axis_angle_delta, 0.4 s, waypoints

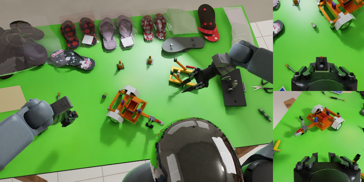R 463 -197 116, -3 70 -71, 99 12 8, 28. L 423 293 126, 32 -20 -93, -91 -35 -24, 32. Camera -38 104 1206, 43 -8 -90, -18 -98 0

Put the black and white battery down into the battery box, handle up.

right position: 2.2 -9.7 -3.4; rotation: 0.31 0.09 -0.95 24.3; gripper: 2.8
left position: 0.4 -13.8 2.1; rotation: -0.84 -0.28 0.46 25.3; gripper: 0.0
